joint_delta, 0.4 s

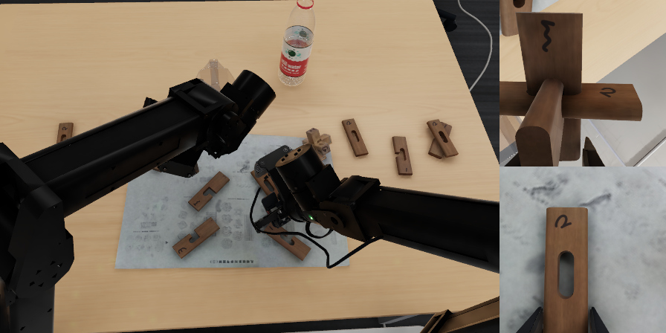R joints 40 91 43 -8 7 5, 288 -89 15, 46 27 -85, 51 -86 1, 28. L joints -43 117 96 -48 -53 161, 421 92 130, 68 44 -59, 0 80 60, 28. Camera -1 4 704, 46 -5 -88, -5 -100 3

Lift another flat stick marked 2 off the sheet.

R488448531419495499472 L500500500500500500472
